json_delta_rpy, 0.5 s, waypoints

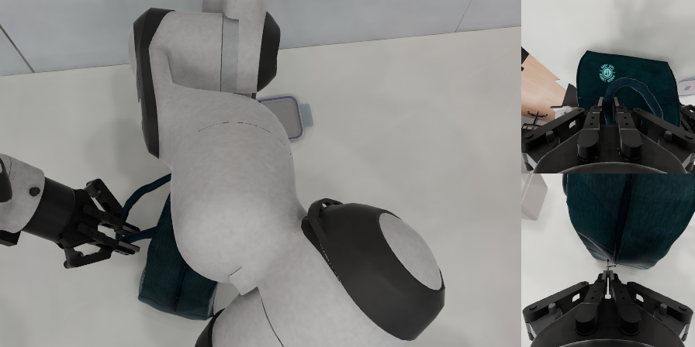R 493 28 81, -40 12 -91, 19 98 4, 3. L 350 184 146, -22 -67 -70, 96 -26 -5, 14. Camera 99 20 1017, 35 -4 -93, -11 -99 0

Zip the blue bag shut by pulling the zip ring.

{"right": {"position": {"x": 6.2, "y": 5.0, "z": -14.2}, "rotation": {"roll": 1.2, "pitch": -1.0, "yaw": 1.7}, "grip": 0.00}, "left": {"position": {"x": -0.2, "y": -0.1, "z": 0.0}, "rotation": {"roll": 0.0, "pitch": -0.1, "yaw": -0.1}, "grip": 0.01}}
